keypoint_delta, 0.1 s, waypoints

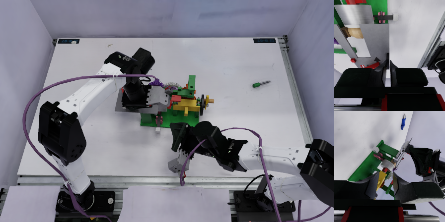R 10 827 380, -76 50 40, -51 -86 11, 39. L -138 801 455, 13 99 -1, -10 1 -100, 8. Camera 955, -2 88 48, 100 2 0

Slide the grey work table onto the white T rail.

R500499501502504498497496500 L506505502501500508499501492
